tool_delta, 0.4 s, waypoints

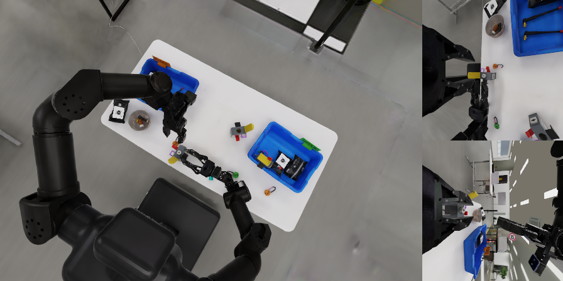R -136 1039 115, -86 1 51, 51 1 86, 33. L -170 943 180, -18 94 -29, 87 2 -50, 53. Camera 1152, 0 98 17, 100 0 0

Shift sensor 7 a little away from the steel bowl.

R568499493501485499541 L501458501500500500499
